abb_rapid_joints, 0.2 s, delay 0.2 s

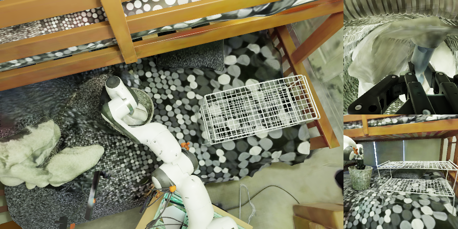R joints 51 62 25 -46 -19 102 135, 701 -347 212, 0 10 -100, 40 -91 -9, 22. Camera 277 -159 1506, 12 -22 -97, -88 -48 0
MoveAbsJ [50.9,62.0,25.3,-46.0,-18.6,102.1,134.6], vmax, fine, tool0;
g_MoveTo 21.7;

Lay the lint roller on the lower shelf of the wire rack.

MoveAbsJ [50.8,61.8,25.4,-46.5,-17.9,103.3,134.4], vmax, fine, tool0;
g_MoveTo 0.0;
